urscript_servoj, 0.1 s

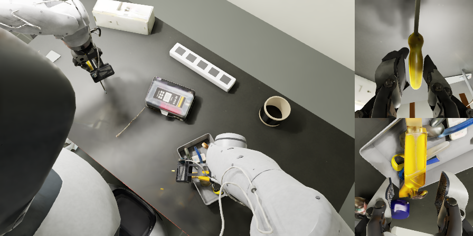R joints 47 -70 -73 -114 -36 -28 14, 337 -217 92, 0 0 -100, 86 51 0, 61. L joints -29 -31 45 -101 57 -57 -22, 383 335 120, 0 -1 -100, -93 37 0, 19. Camera 154 -204 961, 28 21 -94, 60 -80 0
servoj([0.8175, -1.2135, -1.2804, -1.9930, -0.6244, -0.4860, 0.2488]) # right
rq_move(127) # right
servoj([-0.5039, -0.5486, 0.7810, -1.7621, 0.9996, -0.9981, -0.3789]) # left
rq_move(216) # left

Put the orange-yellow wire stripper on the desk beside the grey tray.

servoj([0.8153, -1.2147, -1.2794, -1.9922, -0.6236, -0.4845, 0.2499]) # right
rq_move(128) # right
servoj([-0.5433, -0.5671, 0.8333, -1.7585, 1.0077, -0.9823, -0.3458]) # left
rq_move(255) # left
